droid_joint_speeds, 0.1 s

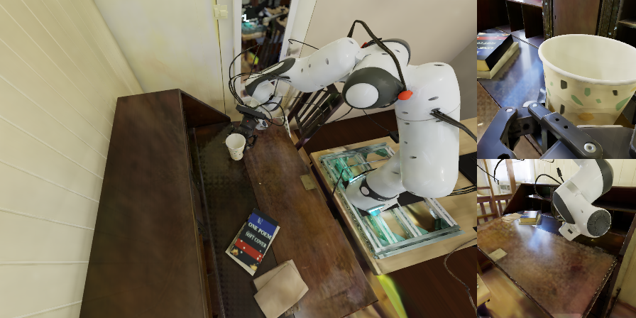R joints -47 42 -7 -99 75 90 38, 543 -311 104, 62 74 -26, 76 -65 -1, 78. Camera 637 126 746, -13 -51 -85, -97 23 1

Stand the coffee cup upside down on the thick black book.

[0.01, 0.00, 0.01, -0.01, 0.01, 0.00, -0.08, 0.13]
